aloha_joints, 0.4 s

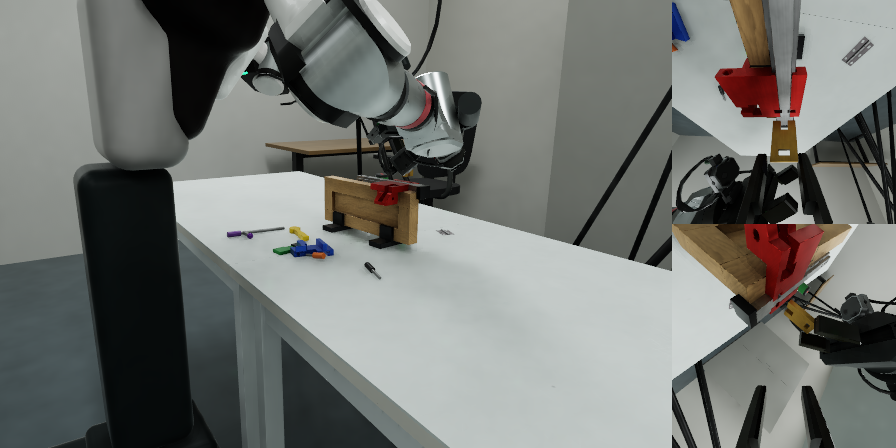R joints -15 -48 17 -105 -111 16 69, 421 -141 230, 56 75 -36, -30 59 75, 37. L joints -73 31 -43 -81 69 69 -61, 403 -58 211, 6 -35 -94, 99 16 0, 27. Camera -296 -916 328, 49 83 -25, 86 -51 0
[-1.278, 0.536, -0.756, -1.422, 1.203, 1.208, -1.068, 0.55, -0.266, -0.831, 0.291, -1.840, -1.941, 0.284, 1.206, 0.75]

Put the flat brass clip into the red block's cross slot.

[-1.275, 0.519, -0.766, -1.378, 1.199, 1.195, -1.032, 0.33, -0.267, -0.832, 0.291, -1.840, -1.940, 0.283, 1.206, 0.75]
